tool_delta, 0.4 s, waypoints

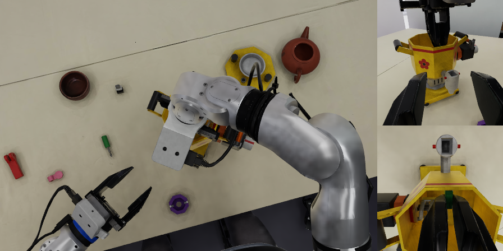R -6 693 140, -7 99 -14, -93 -2 37, 7. L -88 681 51, 72 3 69, 69 1 -72, 44. Camera 833, 0 98 21, 100 0 0

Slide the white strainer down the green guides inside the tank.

R500501503500500499513 L500496502502497498501
